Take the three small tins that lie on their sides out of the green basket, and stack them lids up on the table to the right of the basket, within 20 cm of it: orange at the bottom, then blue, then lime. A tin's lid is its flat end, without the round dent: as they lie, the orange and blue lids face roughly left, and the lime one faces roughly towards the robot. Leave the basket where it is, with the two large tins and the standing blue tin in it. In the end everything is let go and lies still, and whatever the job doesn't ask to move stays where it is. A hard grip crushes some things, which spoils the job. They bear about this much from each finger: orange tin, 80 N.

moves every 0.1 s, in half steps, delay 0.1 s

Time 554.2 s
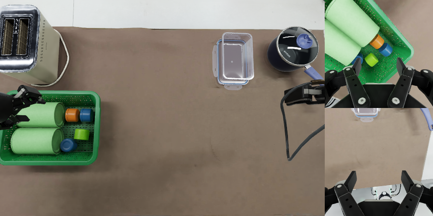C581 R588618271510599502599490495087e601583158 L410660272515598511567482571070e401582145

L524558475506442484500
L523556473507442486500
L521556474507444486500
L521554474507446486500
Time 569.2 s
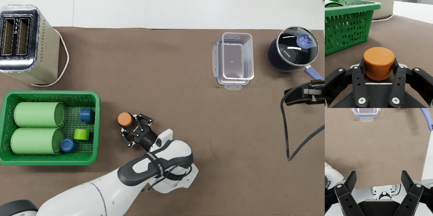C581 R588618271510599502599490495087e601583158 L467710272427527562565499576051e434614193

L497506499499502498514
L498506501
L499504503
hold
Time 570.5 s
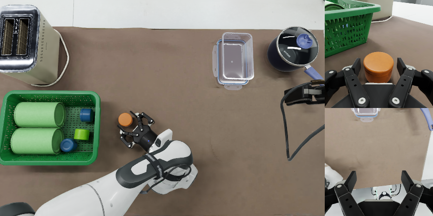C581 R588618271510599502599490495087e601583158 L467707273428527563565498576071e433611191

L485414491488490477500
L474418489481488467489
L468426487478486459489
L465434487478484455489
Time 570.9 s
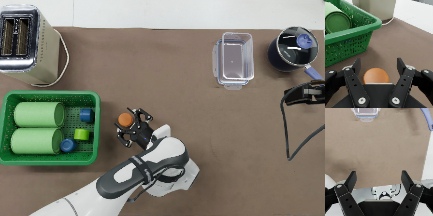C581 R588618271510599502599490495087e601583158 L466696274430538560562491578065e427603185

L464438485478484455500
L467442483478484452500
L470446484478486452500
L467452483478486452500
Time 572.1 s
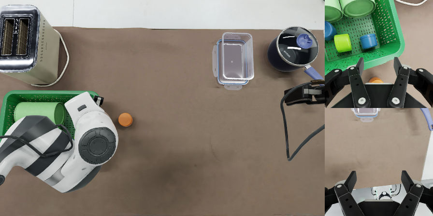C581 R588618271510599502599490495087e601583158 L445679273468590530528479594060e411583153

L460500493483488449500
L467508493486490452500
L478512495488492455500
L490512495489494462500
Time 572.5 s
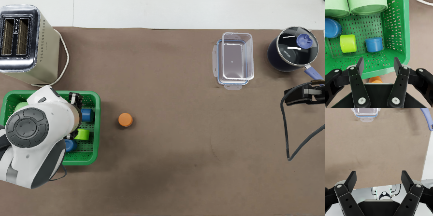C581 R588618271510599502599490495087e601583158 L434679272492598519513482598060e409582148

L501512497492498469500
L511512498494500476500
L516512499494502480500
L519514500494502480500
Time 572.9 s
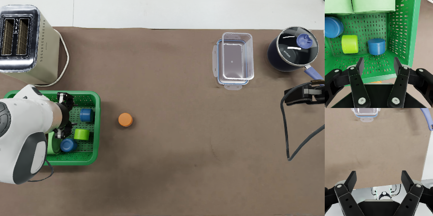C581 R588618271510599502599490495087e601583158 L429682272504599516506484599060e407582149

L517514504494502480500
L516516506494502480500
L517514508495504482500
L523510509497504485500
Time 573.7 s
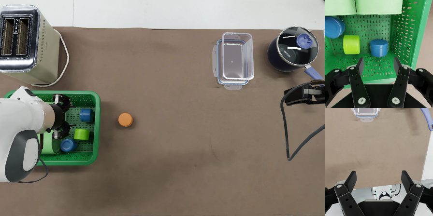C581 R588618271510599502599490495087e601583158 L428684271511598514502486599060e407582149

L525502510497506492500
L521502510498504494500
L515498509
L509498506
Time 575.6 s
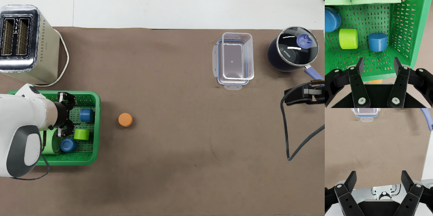C581 R588618271510599502599490495087e601583158 L431685272516598512504487599060e406583152

L488564508493496493500
L490590511493498493500
L493598514494498494500
L498584516
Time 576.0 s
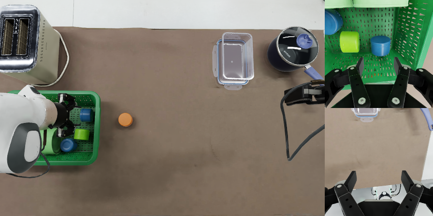C581 R588618271510599502599490495087e601583158 L430691272518598509502491600060e405583155

L500572514
L500560514
L499552513
L497540509
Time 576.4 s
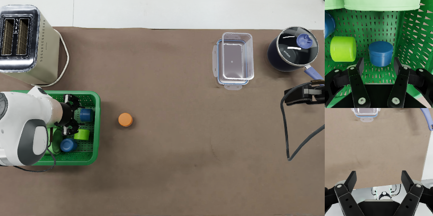C581 R588618271510599502599490495087e601583158 L430701273520598507500493600060e403585162

L495536508
L495534508
L495534508
L495536508503502505500
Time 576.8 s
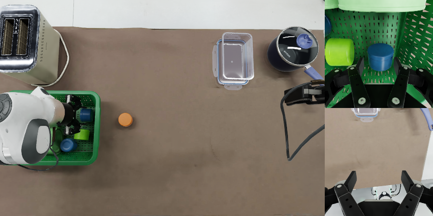C581 R588618271510599502599490495087e601583158 L430704274521598507500493600060e402586164

L495534508503502505500
L493536507503502505500
L491536508503502505500
L490530507503502505500
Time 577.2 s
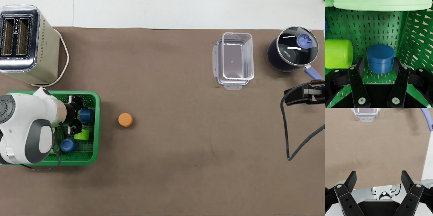C581 R588618271510599502599490495087e601583158 L431707274521597507500493600060e402586165

L490526507503502505500
L492520505503504505500
L492518505503504505500
L492518505503504505500
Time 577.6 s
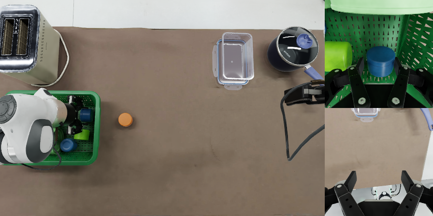C581 R588618271510599502599490495087e601583158 L430708274522597507500493600060e401587166

L492518505503502505500
L493516504
L498512504
L499506503
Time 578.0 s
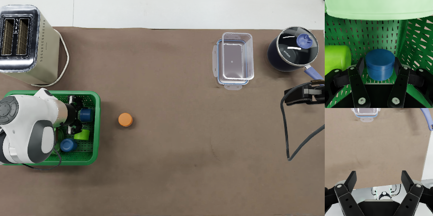C581 R588618271510599502599490495087e601583158 L430710274520598508501491600060e401587167

hold
hold
L500496500
L500496500
hold
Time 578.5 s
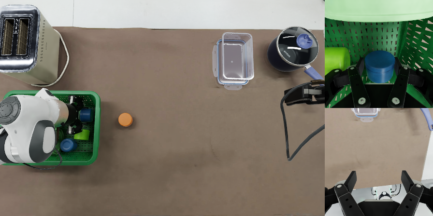C581 R588618271510599502599490495087e601583158 L430711274520598508502491600060e401587168

hold
L500496500
hold
hold
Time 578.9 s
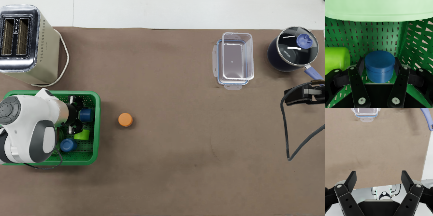C581 R588618271510599502599490495087e601583158 L430711274520598508501491600060e401587168

L500496500
L500496500500500500460
L500496500500500500460
L500496500500500500460
L499500498500502500460
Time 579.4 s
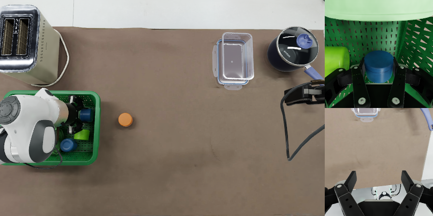C581 R588618271510599502599490495087e601583158 L430710275520598509501491600051e401587168

L501500497500502500460
L501500497500502500460
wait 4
L498488497
L499476496
L497444492
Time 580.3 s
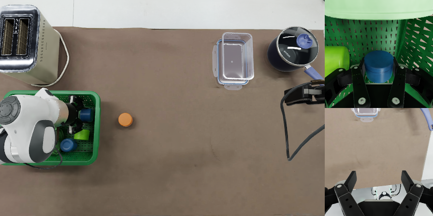C581 R588618271510599502599490495087e601583158 L430710275519598509501491600051e401587167

L499416491
L501392490502502506490
L505380490504502509490
L511388491507506522490
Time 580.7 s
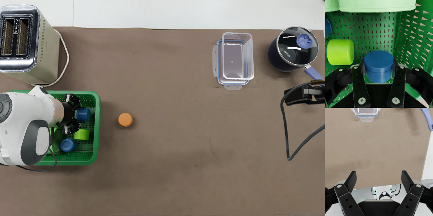C581 R588618271510599502599490495087e601583158 L429701274518598509502491600051e403585162

L515402490510508534490
L526420493513510542490
L534432497514512543490
L540448500515512545490
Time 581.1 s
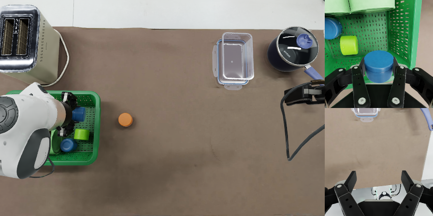C581 R588618271510599502599490495087e601583158 L430685273503599514510486599051e406583152

L543458500515512545490
L553472501515512545490
L560482501515514545490
L569490503513514546490
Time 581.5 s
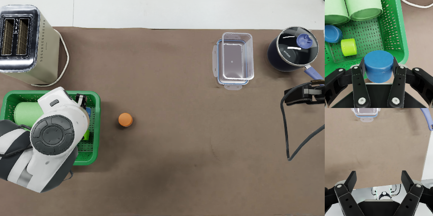C581 R588618271510599502599490495087e601583158 L437677272479595523522481596051e410582148

L574496507513514546490
L579502511512514545490
L582506516513514542490
L580514517510512541490
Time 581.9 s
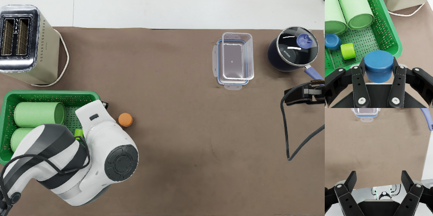C581 R588618271510599502599490495087e601583158 L447673270453580537537480591051e413583151

L579518518510512541490
L571534518511512543490
L564548518511512543490
L556568516511512543490
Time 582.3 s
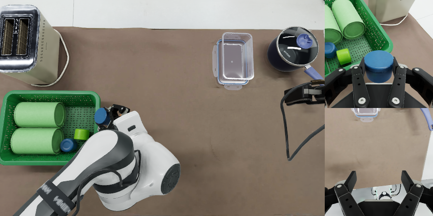C581 R588618271510599502599490495087e601583158 L456672270438562548549484585051e416587162

L548580514511512543490
L542588513511512543490
L538590514509512544490
L534586511509510539490
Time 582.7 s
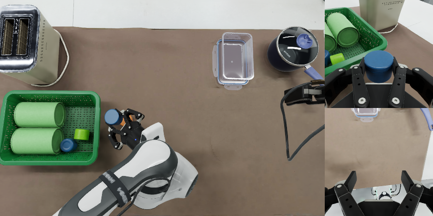C581 R588618271510599502599490495087e601583158 L462680271429540558560491580051e422594175

L528578510506508532490
L523566509505504523490
L515554512502502513490
L509544511500500507490
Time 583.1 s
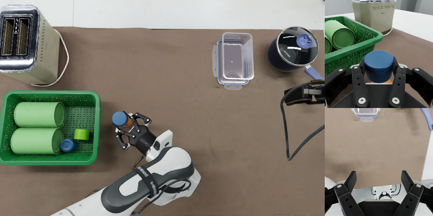C581 R588618271510599502599490495087e601583158 L466690271427524564565498576051e430602183

L507536510
L505532508499498503490
L504532507
L506536506
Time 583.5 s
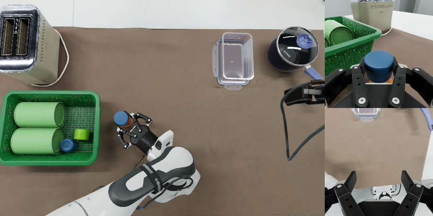C581 R588618271510599502599490495087e601583158 L466693271427522564566500575051e432605185

L505540504
L505538504
L505532504
L505526504
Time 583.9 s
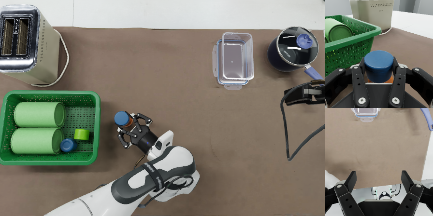C581 R588618271510599502599490495087e601583158 L466696271427522565566500575051e432606186

L506520506
L506518506
L505518504
L504516502
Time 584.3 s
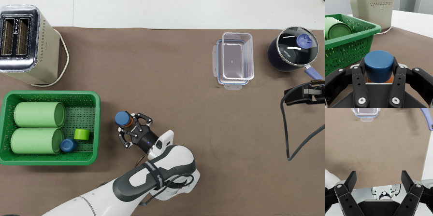C581 R588618271510599502599490495087e601583158 L467697272426522564566500575051e433607187

L501510502
hold
hold
L500496500
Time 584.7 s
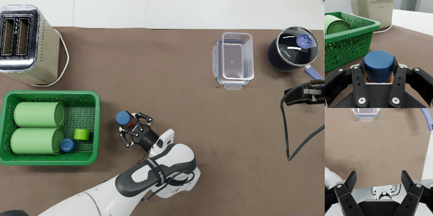C581 R588618271510599502599490495087e601583158 L467699272426522563565500576051e434609189

L499496498
L499496498
L499496498
L499496498
L499496498
L499496498
L499496498
L499498496
L499500496
L498502494
L498502494
L497502495
L497504495
L497504495500500500522
L497504495500500500522
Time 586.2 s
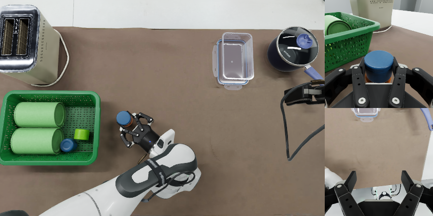C581 R588618271510599502599490495087e601583158 L467699272426522564565500576051e434609189

L497502495500500500522
L498502497500500500515
hold
hold
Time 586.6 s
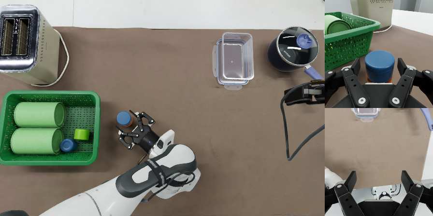C581 R588618271510599502599490495087e601583158 L467699272426522564565500576073e434609189

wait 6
L499490498
L499478498
L496452498497502499500
L492430495494504499500
L480422491485510495500
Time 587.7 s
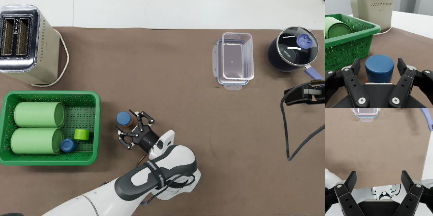C581 R588618271510599502599490495087e601583158 L467697272426521564566499576073e433608187

L469420489476516492500
L452430486466524489489
L440438482461530487489
L434448476461532487490
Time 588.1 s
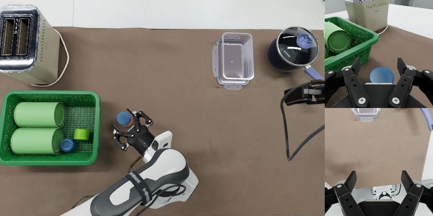C581 R588618271510599502599490495087e601583158 L466686271434533567572502570067e425596176

L436458475466530491500
L445466474472526494500
L464478478480518499500
L474488481483514499500
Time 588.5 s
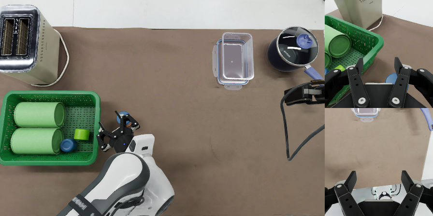C581 R588618271510599502599490495087e601583158 L457680269447549569581507558062e416585157

L480496487483512499500
L481500493483512499500
L479498497484512498500
L478494495484512498500
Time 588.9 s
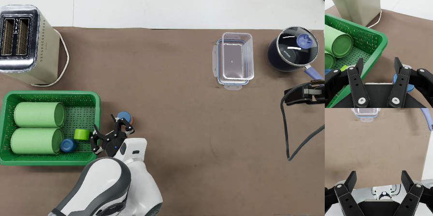C581 R588618271510599502599490495087e601583158 L454679267452555568584508553062e414583148

L480492494484512498500
L482490495488512500500
L488490496492508503500
L493492497495506503500
